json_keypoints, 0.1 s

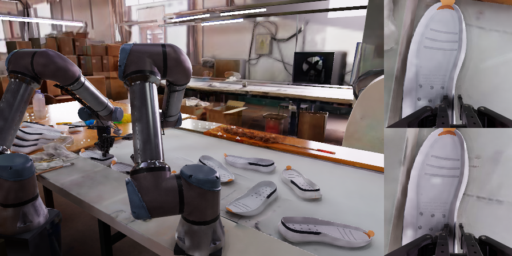R 514 63 6, 0 0 -100, 94 -35 1, 18. L 659 330 7, 1 0 -100, 94 -35 0, 19. Camera -723 -403 572, 95 16 -27, 17 -99 0
{"right": {"points": [513.4, 63.4, 126.0, 495.9, 69.9, 5.9, 531.9, 56.3, 6.1]}, "left": {"points": [658.7, 329.2, 126.8, 677.4, 322.7, 6.9, 641.3, 336.3, 6.8]}}

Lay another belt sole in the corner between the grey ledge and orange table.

{"right": {"points": [514.4, 62.4, 125.3, 496.3, 69.0, 5.3, 532.6, 55.2, 5.3]}, "left": {"points": [658.9, 329.2, 126.4, 677.6, 322.6, 6.4, 640.9, 336.4, 6.3]}}
